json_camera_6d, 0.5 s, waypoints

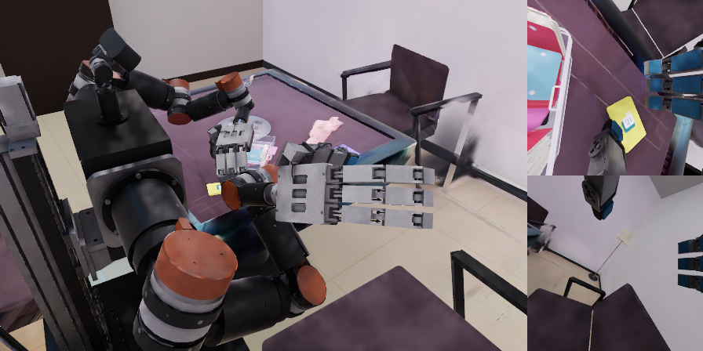R 196 0 731, 81 3 58, -48 -51 71, 140, tips -102 -34 150, -163 -199 128, -134 -217 126, -105 -236 123. L -111 8 1270, 16 84 51, 40 42 -81, 61, tips -101 59 139, -111 134 142, -84 151 141, -53 159 135. Camera 768, 0 -82 -57
{"right": {"position": [0.196, 0.000, 0.731], "rotation": [-0.321, 0.857, 0.404, -0.483, -0.514, 0.709], "gripper": 0.140, "thumb": [-0.102, -0.034, 0.150], "index": [-0.163, -0.199, 0.128], "middle": [-0.134, -0.217, 0.126], "ring": [-0.105, -0.236, 0.123]}, "left": {"position": [-0.111, 0.008, 1.270], "rotation": [0.903, -0.333, 0.272, 0.400, 0.421, -0.814], "gripper": 0.061, "thumb": [-0.101, 0.059, 0.139], "index": [-0.111, 0.134, 0.142], "middle": [-0.084, 0.151, 0.141], "ring": [-0.053, 0.159, 0.135]}}

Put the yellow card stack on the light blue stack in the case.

{"right": {"position": [0.196, 0.000, 0.731], "rotation": [-0.321, 0.857, 0.404, -0.483, -0.514, 0.709], "gripper": 0.140, "thumb": [-0.102, -0.034, 0.150], "index": [-0.163, -0.199, 0.128], "middle": [-0.134, -0.218, 0.126], "ring": [-0.105, -0.236, 0.123]}, "left": {"position": [-0.112, 0.023, 1.283], "rotation": [0.902, -0.333, 0.274, 0.402, 0.419, -0.814], "gripper": 0.064, "thumb": [-0.101, 0.059, 0.139], "index": [-0.111, 0.134, 0.142], "middle": [-0.084, 0.150, 0.140], "ring": [-0.052, 0.158, 0.135]}}
